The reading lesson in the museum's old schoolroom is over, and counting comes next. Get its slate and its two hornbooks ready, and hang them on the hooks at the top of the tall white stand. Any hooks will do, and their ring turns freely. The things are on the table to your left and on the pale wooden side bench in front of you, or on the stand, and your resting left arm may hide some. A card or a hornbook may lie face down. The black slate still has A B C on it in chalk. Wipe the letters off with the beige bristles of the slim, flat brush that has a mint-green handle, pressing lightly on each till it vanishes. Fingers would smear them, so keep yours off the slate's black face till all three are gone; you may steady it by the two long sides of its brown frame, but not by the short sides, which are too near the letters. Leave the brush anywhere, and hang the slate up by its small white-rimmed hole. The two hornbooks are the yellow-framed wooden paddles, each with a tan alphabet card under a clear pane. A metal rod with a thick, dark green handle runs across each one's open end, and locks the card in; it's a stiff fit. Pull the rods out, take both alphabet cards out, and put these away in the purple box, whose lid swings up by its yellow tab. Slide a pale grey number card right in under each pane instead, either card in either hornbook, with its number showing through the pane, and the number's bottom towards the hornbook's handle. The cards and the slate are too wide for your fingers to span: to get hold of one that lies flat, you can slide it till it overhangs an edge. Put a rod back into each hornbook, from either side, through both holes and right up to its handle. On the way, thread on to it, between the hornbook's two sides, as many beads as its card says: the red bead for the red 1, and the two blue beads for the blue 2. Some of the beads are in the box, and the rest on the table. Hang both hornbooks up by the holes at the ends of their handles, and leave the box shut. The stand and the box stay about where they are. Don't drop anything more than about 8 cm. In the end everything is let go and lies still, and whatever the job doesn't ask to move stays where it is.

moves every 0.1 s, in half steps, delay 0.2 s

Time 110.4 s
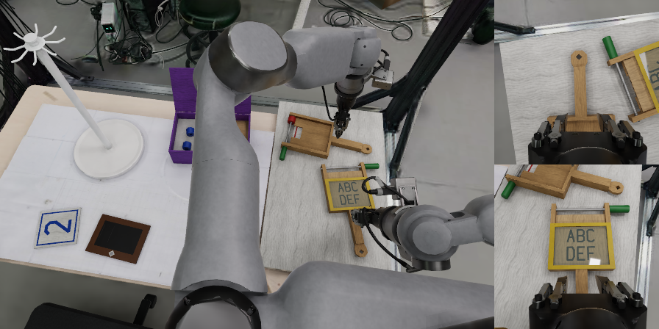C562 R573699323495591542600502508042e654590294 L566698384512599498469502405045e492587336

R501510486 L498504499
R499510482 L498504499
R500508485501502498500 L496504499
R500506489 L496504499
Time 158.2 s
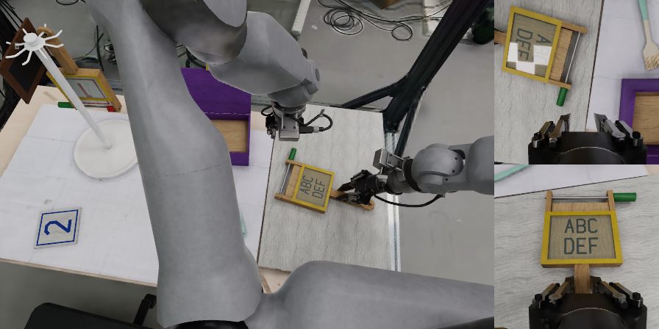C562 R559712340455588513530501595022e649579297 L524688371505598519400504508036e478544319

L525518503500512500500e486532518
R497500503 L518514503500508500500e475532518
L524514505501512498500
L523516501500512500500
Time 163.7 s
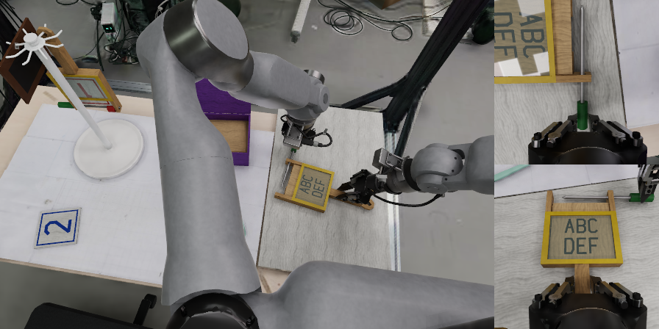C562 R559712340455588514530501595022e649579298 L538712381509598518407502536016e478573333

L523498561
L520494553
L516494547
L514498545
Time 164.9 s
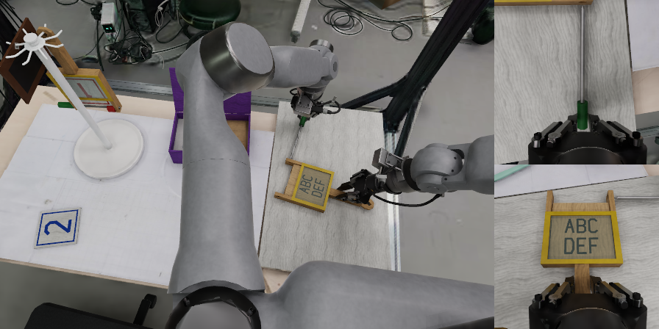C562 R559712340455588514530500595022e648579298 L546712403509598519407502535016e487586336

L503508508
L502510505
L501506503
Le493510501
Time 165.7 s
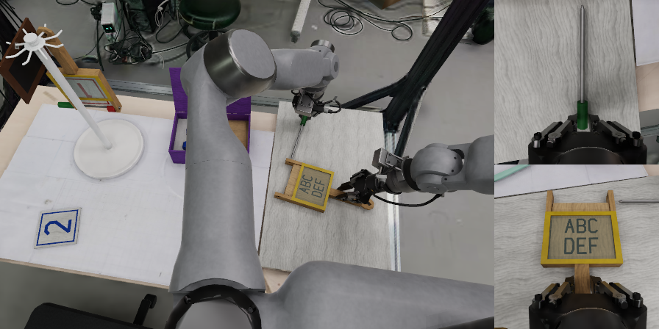C562 R559712340455588514530500595022e648579298 L547714405509598519407502536016e488589336

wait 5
L499500502500500500516
L499500502500500500516
L500500500500500500513
hold
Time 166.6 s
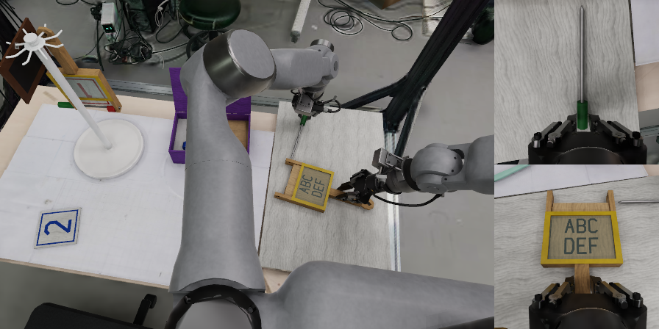C562 R559712340455588514530500595022e648579298 L547713405509598519407502536022e488589336

hold
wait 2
L500472496
L497442490498502499500
L500420494
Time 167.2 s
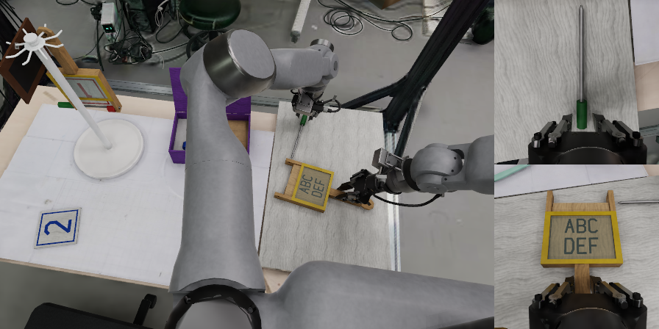C562 R559712340455588514530501595022e648579298 L546713405509598519407502535030e487588336

L501450498
L491470475497506492500
L476474447492510488500
L467464442492510488500
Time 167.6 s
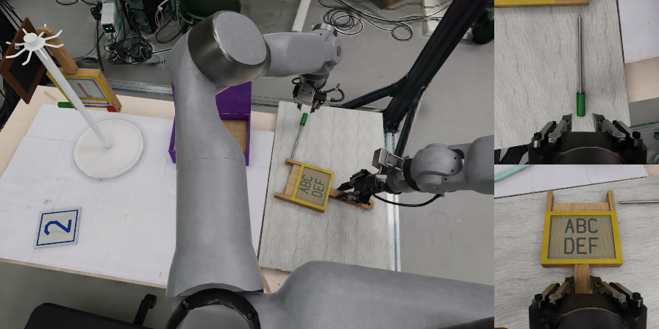C562 R559712340455588514530501595022e648579298 L546702403511598518407504537030e483580335

L487478462497508492500e474460485
L486484460495508491500e480458486
L472482446493510491500
L459478441491510490500
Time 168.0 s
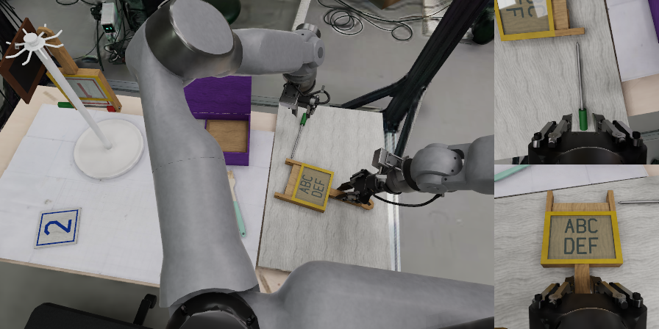C562 R559712340455588514530501595022e648579298 L542697394520597512410513542030e472573332

L476486458494506493500
L480486460494508493500e484462481
L475482445494512489500e478454474
L459478441493510491500
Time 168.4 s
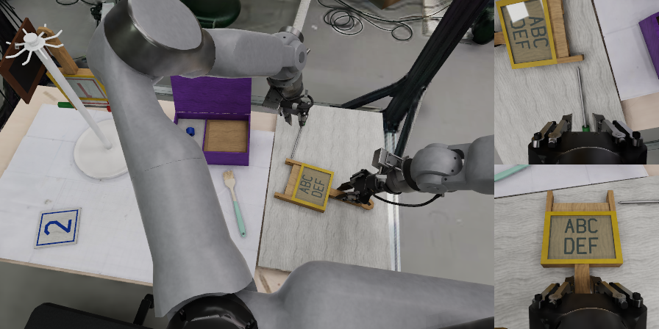C562 R559712340455588514530501595022e648579298 L537693384527596506414521547030e463568328

L473488459494506493500
L477486461495506491500e484472481
L470480447492506488500e479464472
L454478443490506487500
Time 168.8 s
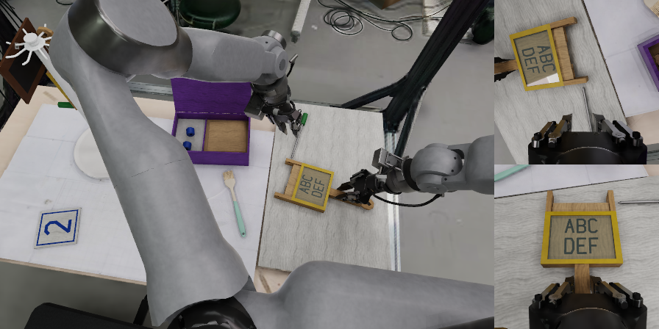C562 R559712340455588514530501595022e648579298 L532690374534594499420530552030e456562323

L471488465493504491500
L470488468490498487500e486480481
L461480458484496481500e480476475
L447486466486496488500
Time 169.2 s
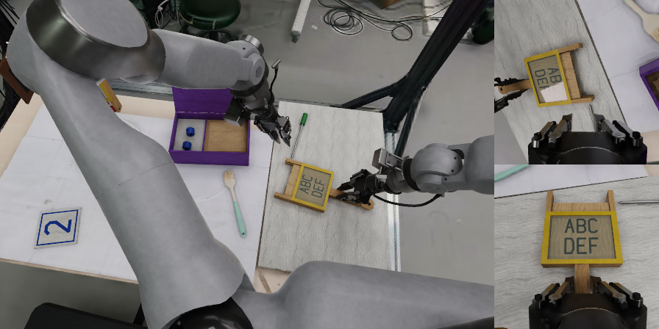C562 R559712340455588514530501595022e648579298 L526686364543590492425541552030e449559317

L452488479484488485500
L455484484482482480500e476500484
R500470506501496503490 L449492499481478482500e494496493
R497442514501492507490 L453496509483478484500
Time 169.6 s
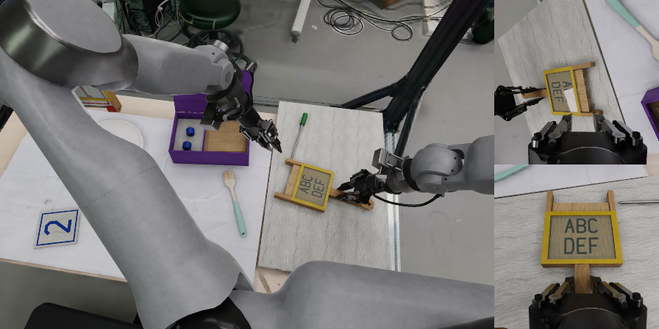C562 R559712340455588514530501595022e649579297 L518682357556581484429557542030e444557313

R500444526504496506490 L468498511488484491500
R500458539504490510490 L470502511487480490500e512500509
R497464544505482519490 L473494513485474483500e516500513
R503464562509482521490e514520491 L461504512486470486500
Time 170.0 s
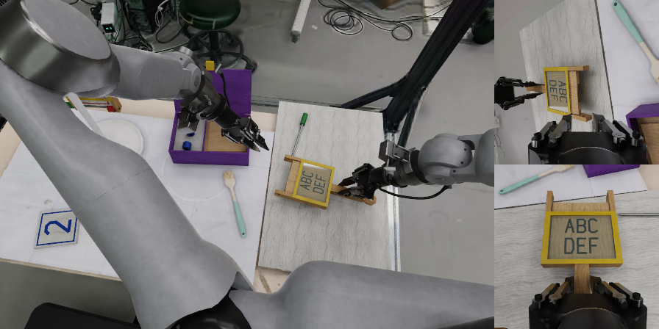C562 R558704340450586510524503597022e650576295 L511680358567572484432569525030e441559312

R505468558507482520490e512526496 L468502509487470484500
R501468556504482521490 L483498504492470482493e486504492
R502468559505482519490 L491498501499468482493e489496489
R502470559507482520490 L501498487501468486494
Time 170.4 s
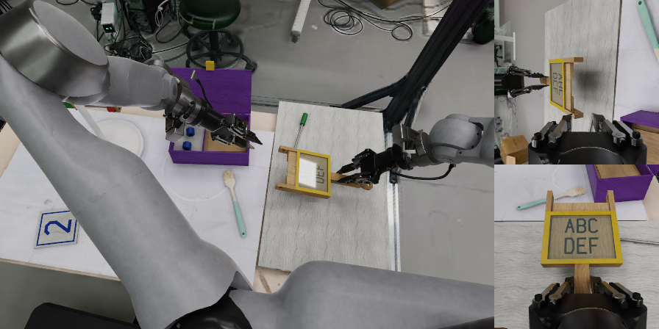C562 R556697347436577502508503600022e651579295 L506679361579561493439579505029e439560311

R501470556507482520490 L509494484505468483500
R505482541504492510490 L522492478511470483500
R504492527 L527494476514470486500
R502494512 L537490472514472486500e464510466
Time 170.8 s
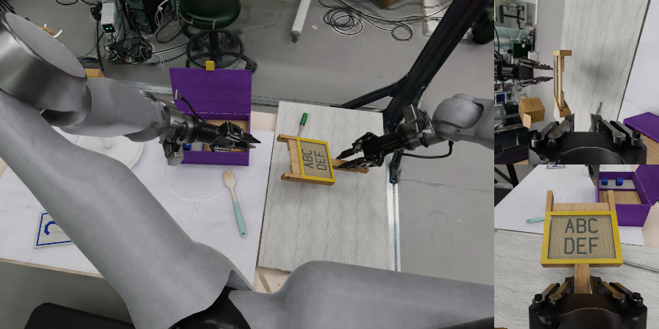C562 R556691355426567494493501600022e649584298 L506678361585551515449586495023e433561306

R499494508 L537490472516472487500e466520471
R501494509 L535492471516474487500
R501494509 L530494473511478489500
R501494509 L526496478508482490500
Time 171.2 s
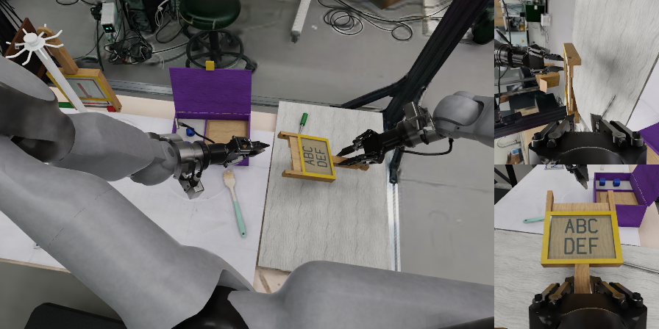C562 R556691356426567494493501600022e649585298 L512676357583540539458591497023e425564299

R501494509 L519496486505492493500
R501494509 L513500488504492495500
R499494508 L513496494508490497500
R500496506 L514498486504492495500
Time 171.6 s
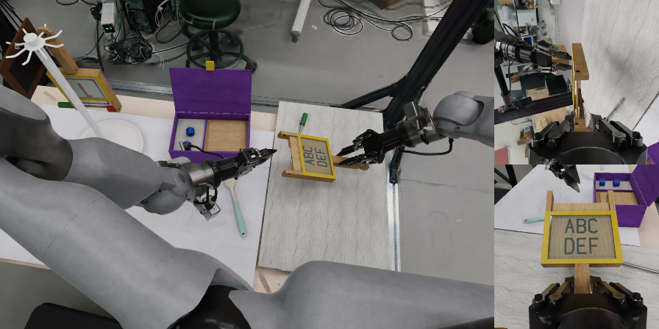C562 R556691356426567494493501600022e649585299 L516676354580533550463593499023e421570297

R500496504 L513498490504492495500
R501498503 L512498492503492497500
L512498492503492497500
L509498493503494497500
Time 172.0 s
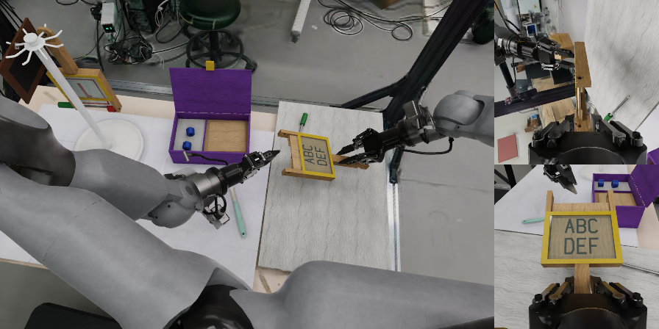C562 R556691357426567495493500600022e649585298 L518675353577529557465594501023e419574296

L507500494
hold
hold
hold
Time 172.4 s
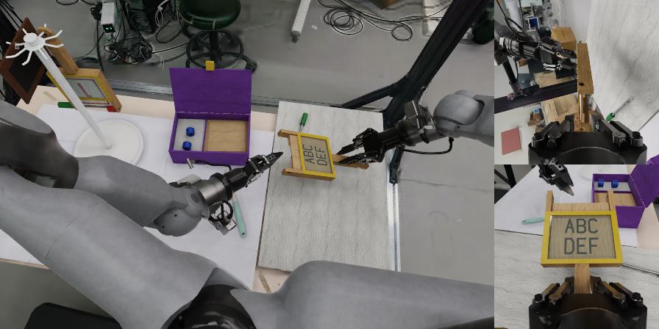C562 R556691357426567495493500600022e649585298 L520675351576526560466594502023e419577297

hold
L518508509
L532514517
L532514517
L525514514
L519512512
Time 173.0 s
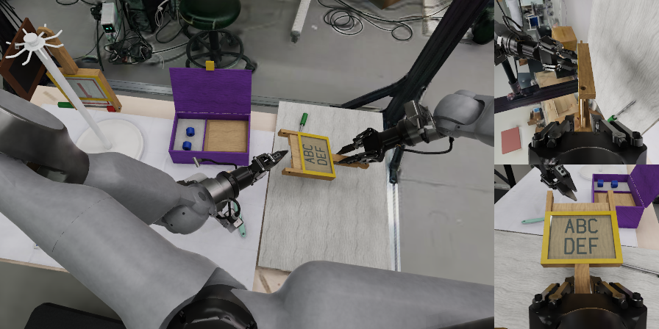C562 R556691357426567495493500600022e649585298 L524676353576526560467594501023e421579300

L515508510
L513506512
L509506510e500514504
L507506509e499514502
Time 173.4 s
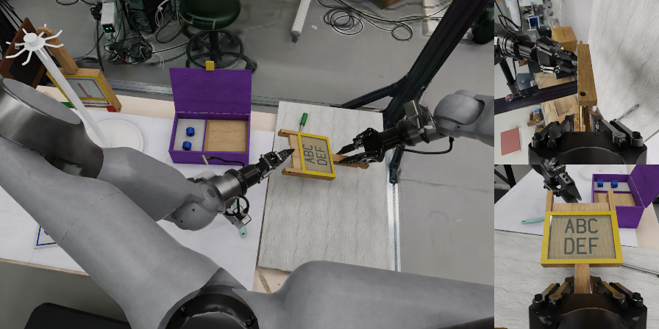C562 R556691357426567495493500600022e649585298 L528678356576526560467594501023e423582305

L505504509
L507504509
L507506509
L504504506500500500478
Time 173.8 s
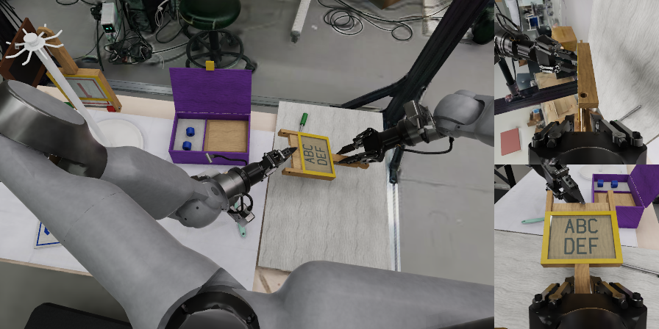C562 R556691357426567495493500600022e649585298 L530679357576526560467594501023e424583306

L499502502500500500478
L499502502500500500488
hold
hold
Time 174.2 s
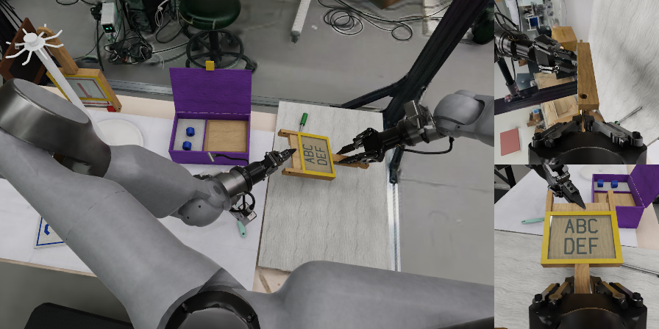C562 R556691357426567495493500600022e649585298 L531679358576526560467594501004e425584306

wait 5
L485494500
L470490499
L447482498
L434476499
L452482500
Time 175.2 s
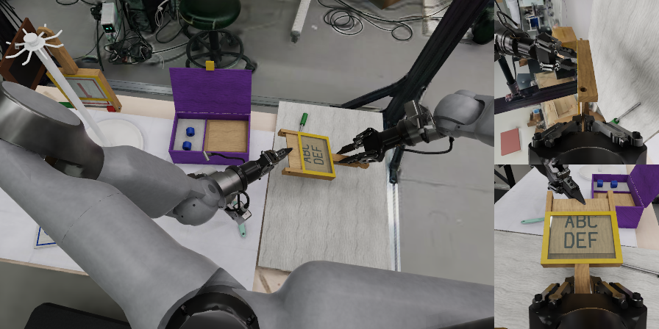C562 R556691357426567495494500600022e649585298 L527678358576526559467594501004e422582303

L452482500
L441478498
L452482502
L449472503
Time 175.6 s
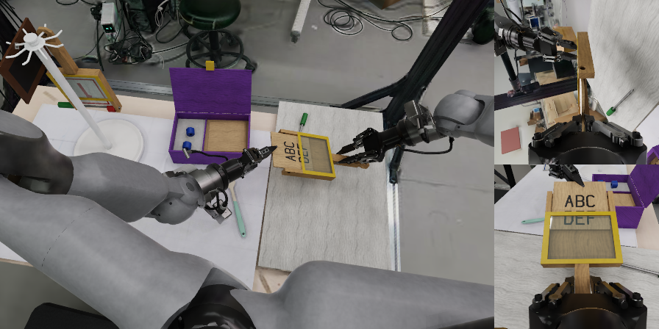C562 R556691357426567495493500600022e649585298 L516674357576526559467594501004e416577293

L435460500
L428460512
L433468523503498503498
L458482518
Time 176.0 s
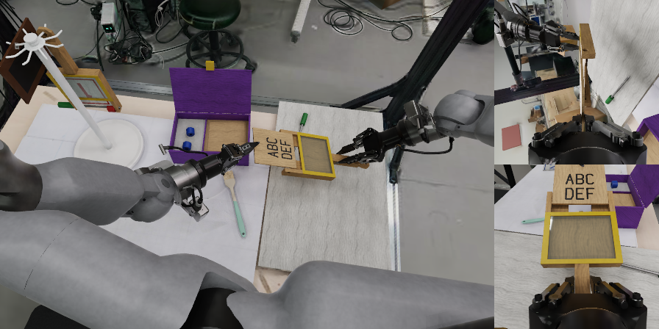C562 R556691357426567495493500600022e649585298 L504668357576526559467595501004e414570284

L466504525500498504498
L459518537500498506498
L448522550501496507498
L468514530
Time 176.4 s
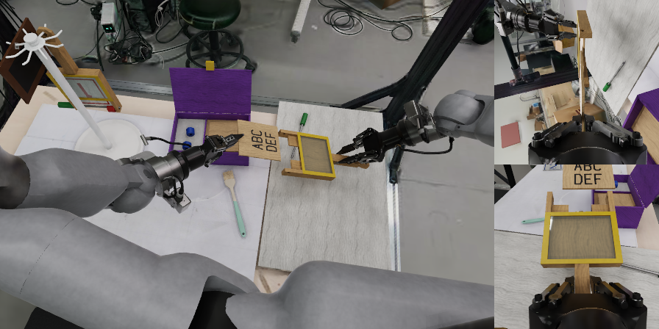C562 R556691357426567495493500600022e649585298 L495666362575528560465593501004e415565283

L468514530500498504498e504508512
L461520538500498504498e504510517
L450522549501498507498
L466516532
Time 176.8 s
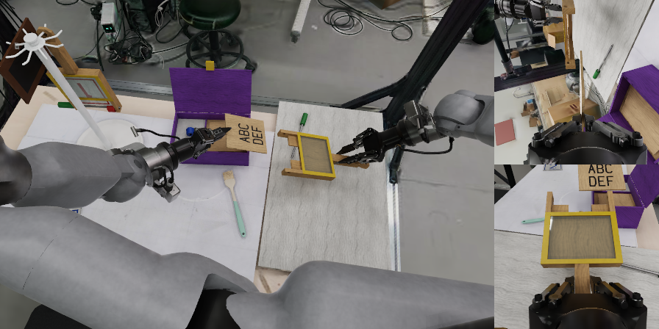C562 R556691357426567495493500600022e649585298 L487670370573530562461592500004e415567285

L467516534500498504498
L460522540500498504498
L452524545500498506498
L469534535500502504498
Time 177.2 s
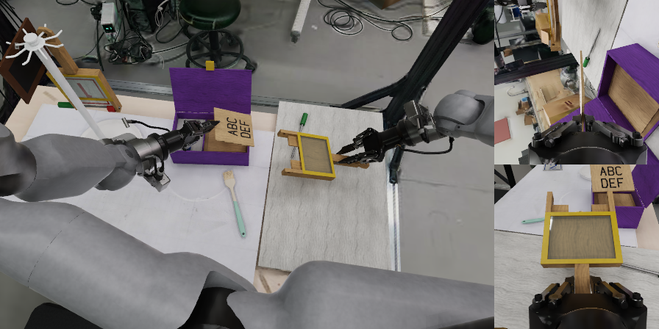C562 R556691357426567495493500600022e649585298 L479674377571533562458591500004e416570288

L486540525501506503498
L496534511
L502528505499506502498
L510526502500508500498
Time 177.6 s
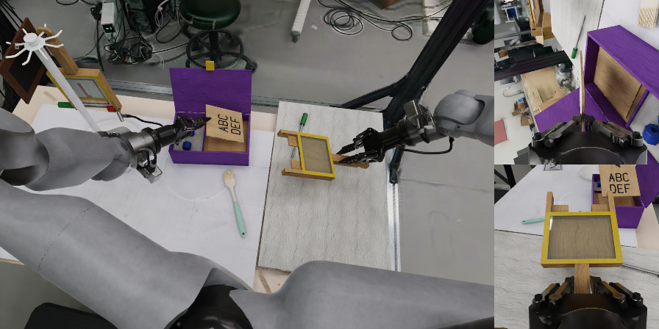C562 R556691357426567495493500600022e649585298 L473681384571535562456590500004e417575293

L509526499502506501498
L505516498
L505512498500504500498
L506512500
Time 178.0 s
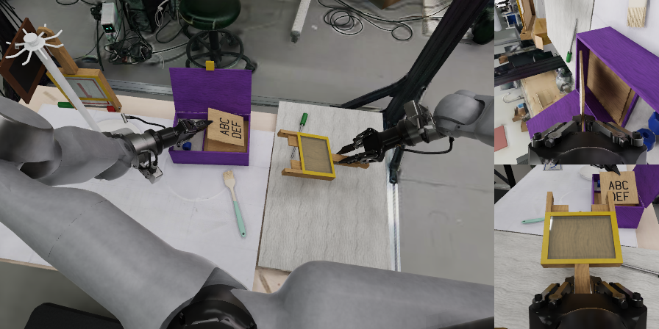C562 R556691357426567495493500600022e649585298 L474686385573535559455589502004e419579298

L504514500
L504512500500504500498
L506510502
L504512501
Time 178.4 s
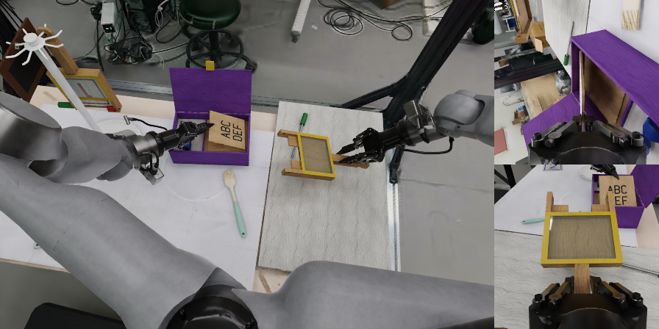C562 R556691357426567495493500600022e649585298 L475688385574535558455590503004e420581300

L504508500500502500498
hold
hold
hold
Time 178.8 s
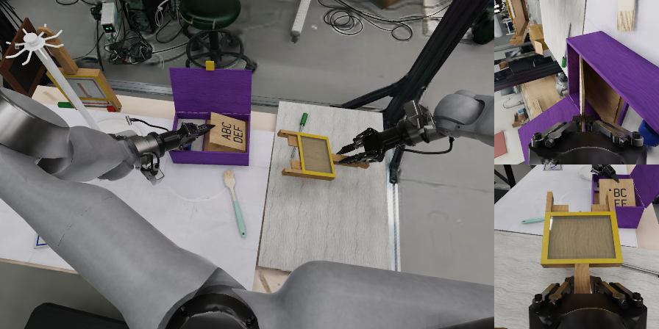C562 R556691357426567495493500600022e649585298 L476690385575535557455589503004e421583302

hold
L501500498500502500514
L501500498500502500513
L500500500500500500509
hold
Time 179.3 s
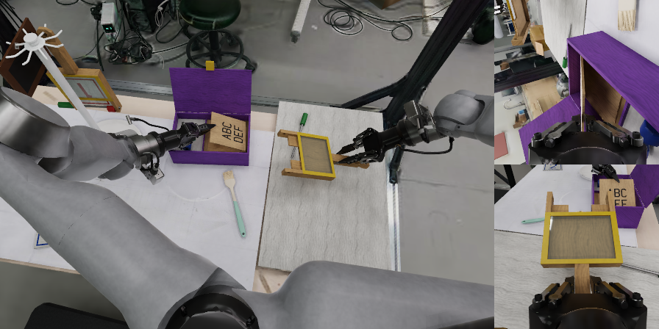C562 R556691357426567495493500600022e649585298 L476690385575535556455589504010e421583302

hold
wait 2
L487494499500494500500
L472486500500488500500
L466482499499486502500
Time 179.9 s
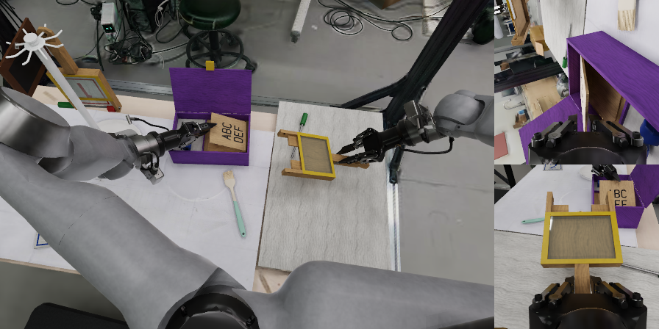C562 R556691357426567495493500600022e649585298 L476690385575535557455589503015e421582302

L468484498497488501500
L482486491487490510500
L488492482477490521500
L504480480475494520500
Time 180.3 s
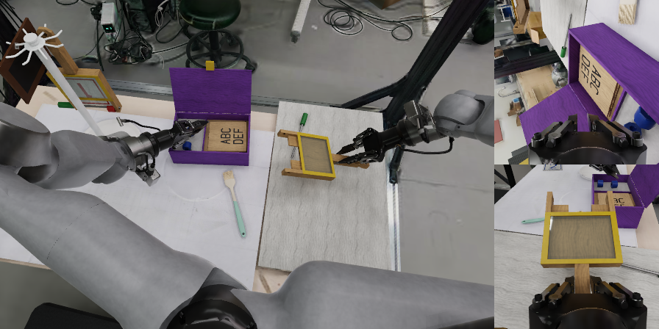C562 R556691357426567495493500600022e649585298 L469688384568539562453588497015e418578296

L506482479472496521500
L500488474471494523500
L496488473471494523500
L484492465471488519486
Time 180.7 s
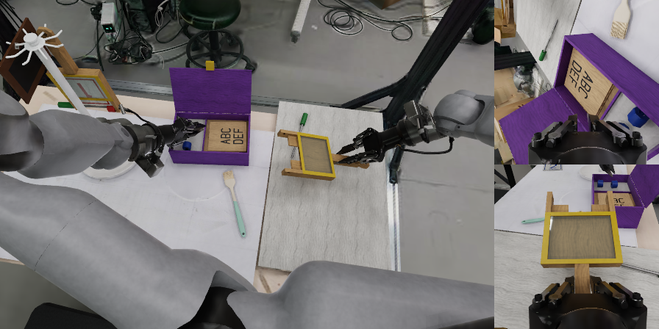C562 R556691357426567495493500600022e649585298 L469687381557561555440577477015e422563293

L472490463474482517486
L453496455480478512494e532448489
L444496456487476506500e518460481
L446502463490478504500
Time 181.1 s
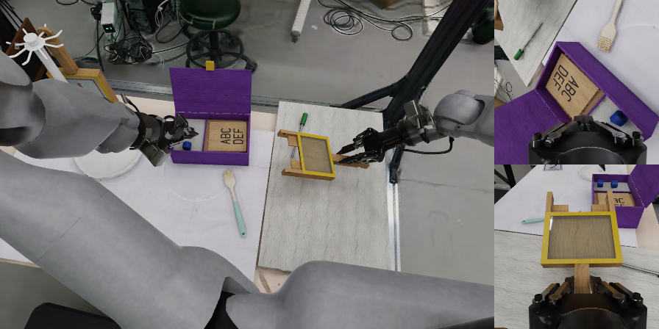C562 R556691357426567495493500600022e649585298 L464685374542578547435562456000e430549293

L449498467492478503500
L441498464492474503500
L444500462492476503500
L443500464492478503500
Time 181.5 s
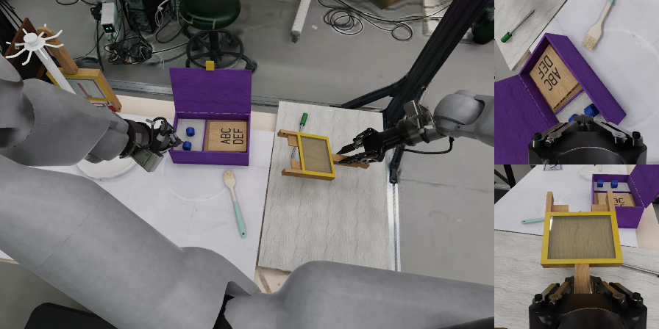C562 R556691357426567495493500600022e649585298 L453685367532582547442556441000e432543289

L437500464492476503500
L437502464492474503500
L436504466493476501500
L434506467493478501500
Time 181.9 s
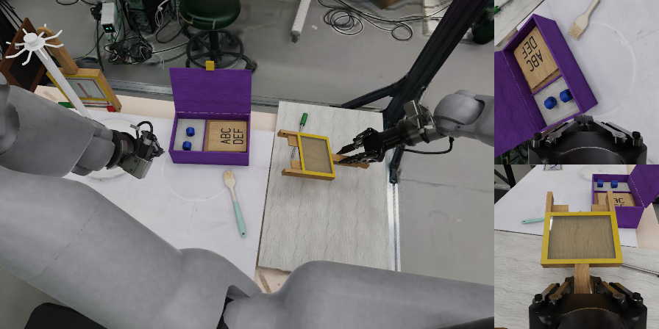C562 R556691357426567495493500600022e649585298 L441686360522585547453552428000e433540285

L427506467492478503500
L450502480495486502500
L449504482497488503500
L438506477495484502500e504500506
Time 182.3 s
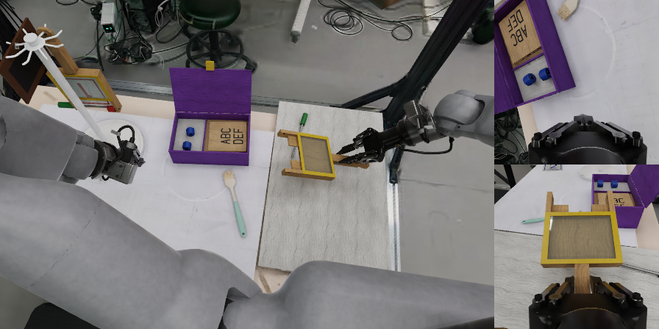C562 R556691357426567495493500600022e649585298 L429687353514588545464547419000e433539283

L428510471493482501500e501504507
L445508480497488503500
L445510482497490503500
L436514477495488502500
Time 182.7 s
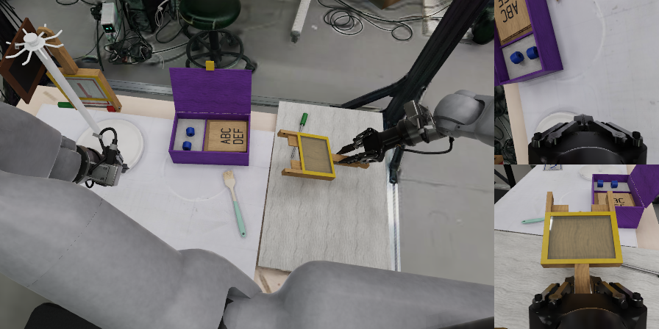C562 R556691357426567495493500600022e649585298 L418688349509590543472544415000e433539284

L422516473495484502500
L447512481497490501500
L447512483497492503500
L437514481495490502500
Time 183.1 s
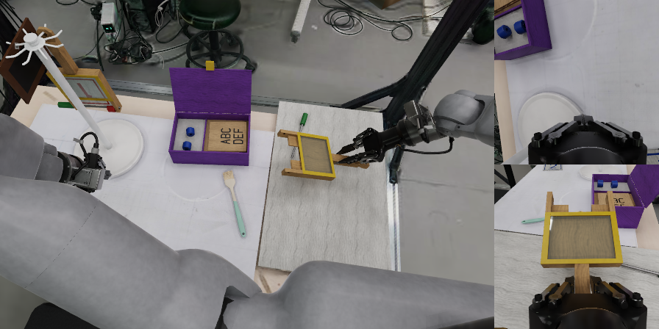C562 R556691357426567495493500600022e649585298 L407691345505591542479542412000e431541284

L423518478495488502500
L446512485497492503500
L446514485497492503500e492518510
L436516483497492501500
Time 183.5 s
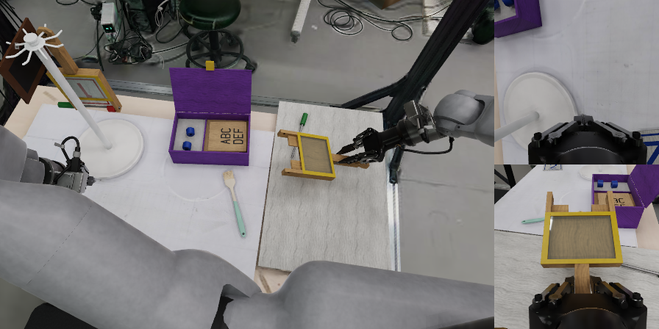C562 R556691357426567495493500600022e649585298 L395693342502592539484539409000e428545284

L423520478497490503500
L444512484497492503500
L448512485497494501500
L436516483497492501500
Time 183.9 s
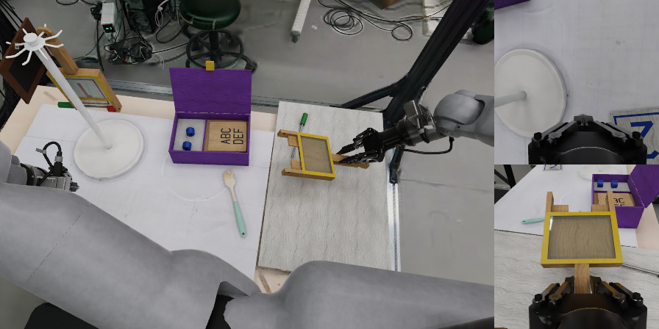C562 R556691357426567495493500600022e649585298 L384697339499593537489537408000e425550285

L427520477495490502500
L446512485497494503500
L454508492499494504500
L459508490
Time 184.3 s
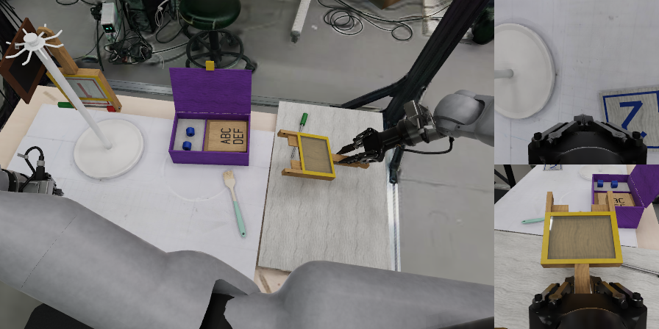C562 R556691357426567495493500600022e649585298 L373700335496594535494534406000e421555284

L463508490497496501500
L469508492
L475506497500496500500
L480504496
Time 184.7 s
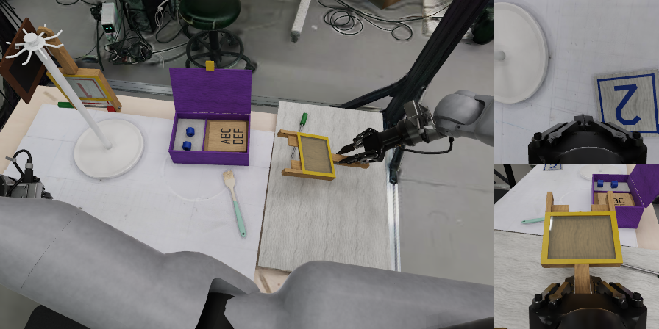C562 R556691357426567495493500600022e649585298 L365702334494594533496533406000e419558284

L483504495e489508485
L484502496e488508482
L486502499499498502500
L482500497
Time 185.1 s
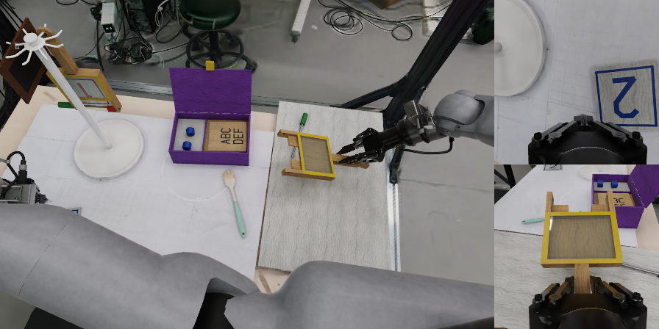C562 R556691357426567495493500600022e649585298 L362703333494594533498533406000e417560282

L485502500
L490502498
L496502499
hold
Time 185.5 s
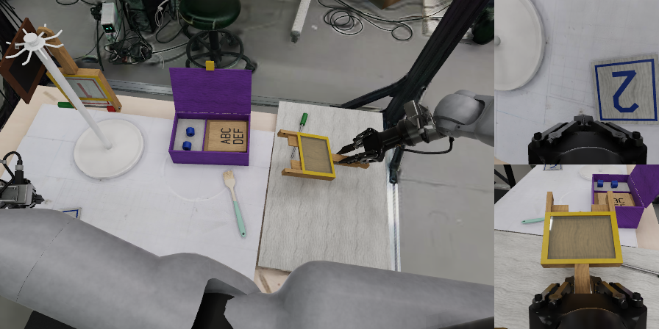C562 R556691357426567495493500600022e649585298 L359703332493594532498532405000e416562281

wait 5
L488528497500498500500
L475554497
L475558497
L484536502
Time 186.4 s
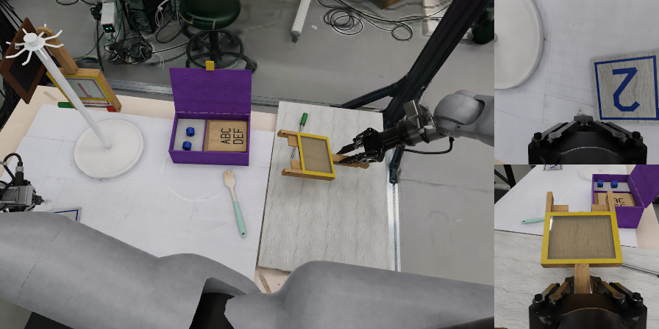C562 R556691357426567495493500600022e649585298 L358707332493594532498532405000e414565280

L491522505
L499514497
L502506490
L507502473
